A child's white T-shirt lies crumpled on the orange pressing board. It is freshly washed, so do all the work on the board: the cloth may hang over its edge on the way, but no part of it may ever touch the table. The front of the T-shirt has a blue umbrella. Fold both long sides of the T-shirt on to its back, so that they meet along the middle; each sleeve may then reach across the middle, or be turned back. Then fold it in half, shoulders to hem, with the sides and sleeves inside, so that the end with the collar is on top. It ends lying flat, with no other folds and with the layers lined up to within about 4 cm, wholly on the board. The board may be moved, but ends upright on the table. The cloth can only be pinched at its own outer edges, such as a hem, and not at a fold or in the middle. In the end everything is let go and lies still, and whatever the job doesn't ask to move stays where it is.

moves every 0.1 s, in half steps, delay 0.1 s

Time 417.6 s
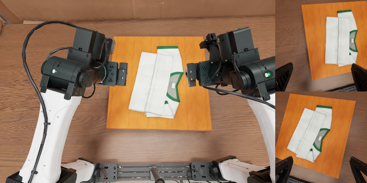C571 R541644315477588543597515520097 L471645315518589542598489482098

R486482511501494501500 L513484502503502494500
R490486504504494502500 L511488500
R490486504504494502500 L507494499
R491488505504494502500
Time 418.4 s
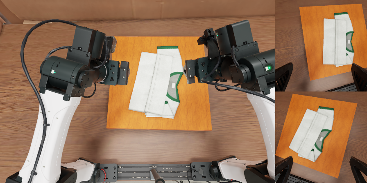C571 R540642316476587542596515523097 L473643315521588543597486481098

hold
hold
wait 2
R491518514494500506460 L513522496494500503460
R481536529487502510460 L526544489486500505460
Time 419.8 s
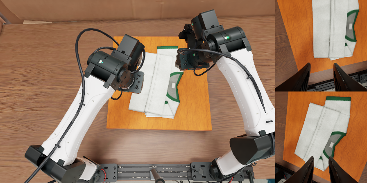C571 R527663331465592520593532515026 L489664309513598518597491479037

R476552550478516521500 L526586484478496524500
R476554550477518519500 L524586485480496525500
R476556553474518519500 L524586482481496526500
R476554553476518518500 L523584481484498526500
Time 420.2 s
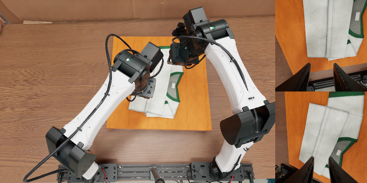C571 R522672339459590511591541506026 L497676306503600506598498478037

R478556549473518518500 L517572483487498524500
R482550542474518516500 L509558489490498521500
R486544538477516514500 L502546493492496518500
R491536531478514512500 L500536497497498517500
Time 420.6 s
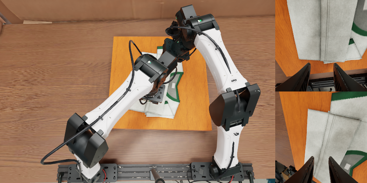C571 R517681346453588504588547498026 L501685304495600499597504477037

R497524523484512510500 L497524500498498513500
R501520521486512508500 L494514503501498510500
R504516518487512507500 L491506505503498506500
R504518518489512505500 L491502505503498506500
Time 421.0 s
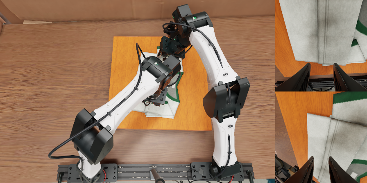C571 R514685349450587499586550492026 L502689303491600497597508477037

R507522516489512505500 L491504505503498506500
R507520513487510504500 L491502505503500506500
R507518513487510504500 L494504506
R507520516490510504500 L496504504
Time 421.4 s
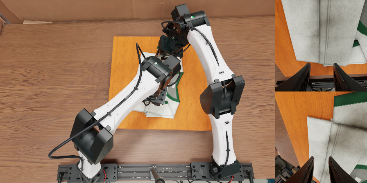C571 R513687351448586497585551489026 L501689303490599498597509478037

R510518513490510504500
R513512507491510503500
R514508506493508501500
R515506505493508501500
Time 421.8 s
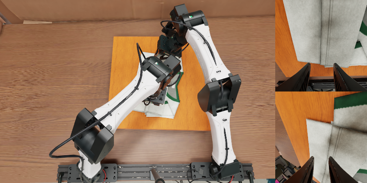C571 R512688352447585496585552487026 L501689304488599498597511478037

R515506505496508501500
R515510505494508500500
R514510500493506501500
R508506500
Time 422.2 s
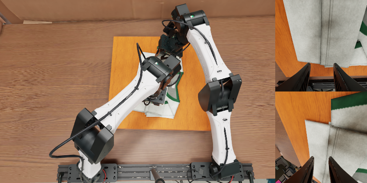C571 R513689353447585496584552484026 L501689304488599498597511478037

R503506497
R499506496
R500504497
hold
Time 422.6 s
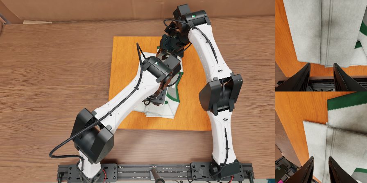C571 R514689353446584496583552482026 L501689304488599498597511478037

hold
R499520501497498497500 L501512501
R497536503493496496500 L501524501
R496546504492496497500 L500538503500504500500
R493538507 L497546500
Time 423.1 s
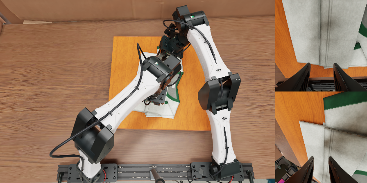C571 R514695352448585491584550479026 L502691305490599500597510478037

R493514507 L492540494496504504500
R493506504504496499500 L492536494496504504500
R491510503 L492534497
R491510503 L490528496
